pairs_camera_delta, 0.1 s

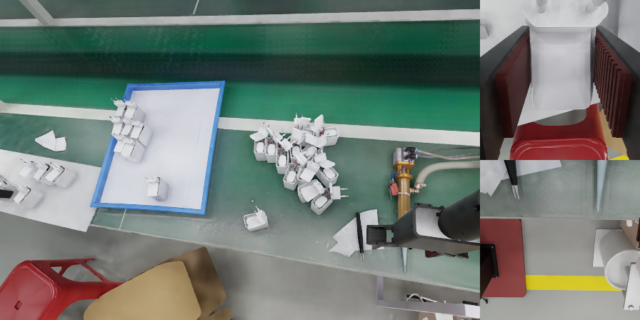R 311 171 582, 16 40 90, 97 10 -21, 86. L -712 93 895, 28 22 93, 84 41 -35, 30. Camera 765, -18 -40 -90

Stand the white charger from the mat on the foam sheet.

L: position x=+4 y=+11 z=+20 rotation rx=-0.5 ry=+0.0 rz=+0.1 grip=-4
